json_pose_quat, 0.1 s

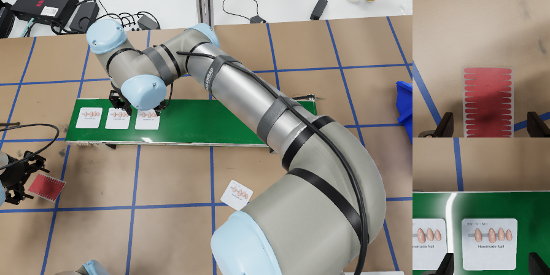R 573 193 112, 1 0 -100, -7 -100 0, 83. L 384 524 42, 0 0 -100, 93 -36 0, 79. Camera 173 -22 811, 41 4 -91, -2 -100 -5
{"right": {"position": [0.573, 0.193, 0.112], "rotation": [0.002, -0.999, 0.034, -0.002], "gripper": 0.083}, "left": {"position": [0.384, 0.524, 0.042], "rotation": [0.000, -0.826, -0.564, -0.002], "gripper": 0.079}}

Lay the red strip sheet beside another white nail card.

{"right": {"position": [0.574, 0.193, 0.111], "rotation": [0.001, -0.999, 0.034, -0.001]}, "left": {"position": [0.384, 0.525, 0.011], "rotation": [0.000, -0.825, -0.565, -0.001]}}
